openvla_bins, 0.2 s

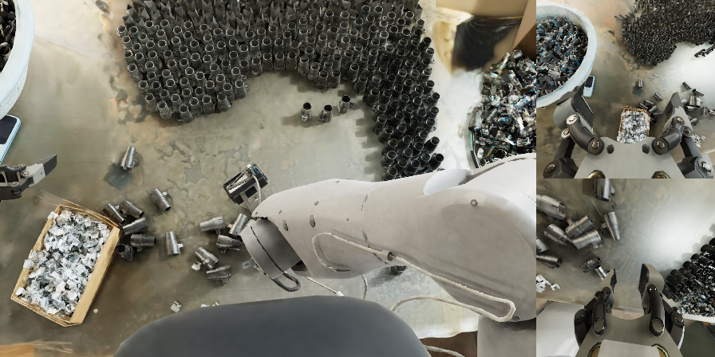R 39 83 869, 5 3 100, 80 -60 -2, 40. L -376 -42 700, 16 -60 79, 98 17 -6, 121. Camera 935, 0 -31 -95

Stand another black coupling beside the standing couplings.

123 142 126 106 136 117 85 128 128 128 128 128 128 255
